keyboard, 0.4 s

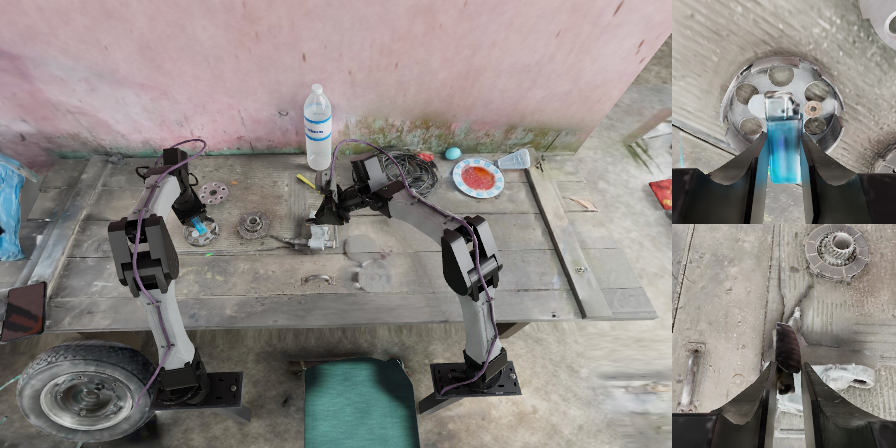R -36 830 558, -91 40 -6, -7 -2 100, 17. L -403 915 601, -18 95 27, 81 -1 59, 21. Camera 977, 1 84 54, 100 -1 0

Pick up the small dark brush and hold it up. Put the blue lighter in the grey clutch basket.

R> f1 x17 L> x21
